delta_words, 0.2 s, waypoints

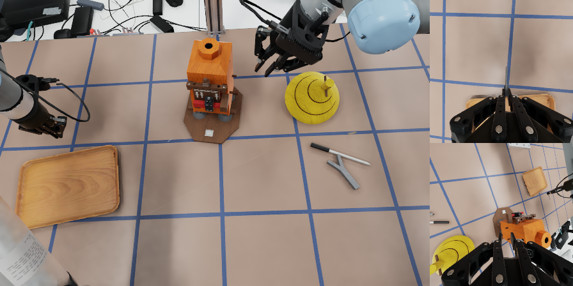R 88 522 435, -44 90 0, -86 -42 29, 25. L -516 720 378, -4 100 6, 100 4 8, 9. Camera 798, -5 91 42, 100 5 0

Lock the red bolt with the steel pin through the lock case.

R right 0 tipaway 0 close 1 L right 19 up 11 away 2 tipaway 2 cw 8 tipleft 3 close 9
